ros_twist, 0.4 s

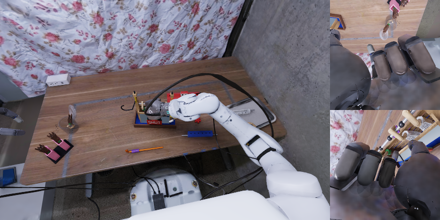R 514 -13 179, 66 -25 -71, -36 -93 0, 27, tips -45 -137 236, -45 -174 240, -20 -140 138, -1 -141 133, 16 -150 128. L 360 444 424, -8 -37 -93, 81 52 -27, 60, tips -91 129 214, -93 203 219, -43 153 124, -25 150 119, -9 162 112. Camera 41 38 878, 56 -10 -83, -18 -98 0

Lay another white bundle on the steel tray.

right_twist: {linear: {x: 0.006, y: 0.005, z: -0.003}, angular: {x: 0.00, y: 0.00, z: 0.00}}
right_gripper: {position: 0.026}
right_thumb: {thumb_x: 0.000, thumb_y: 0.000, thumb_z: 0.000}
right_index: {index_x: 0.000, index_y: 0.000, index_z: 0.000}
right_middle: {middle_x: 0.000, middle_y: 0.000, middle_z: 0.000}
right_ring: {ring_x: 0.000, ring_y: 0.000, ring_z: 0.000}
right_little: {little_x: 0.000, little_y: 0.000, little_z: 0.000}
left_twist: {linear: {x: 0.000, y: 0.000, z: 0.000}, angular: {x: 0.00, y: 0.00, z: 0.00}}
left_gripper: {position: 0.059}
left_thumb: {thumb_x: 0.000, thumb_y: 0.000, thumb_z: 0.000}
left_index: {index_x: 0.000, index_y: 0.000, index_z: 0.000}
left_middle: {middle_x: 0.000, middle_y: 0.000, middle_z: 0.000}
left_ring: {ring_x: 0.000, ring_y: 0.000, ring_z: 0.000}
left_little: {little_x: 0.000, little_y: 0.000, little_z: 0.000}
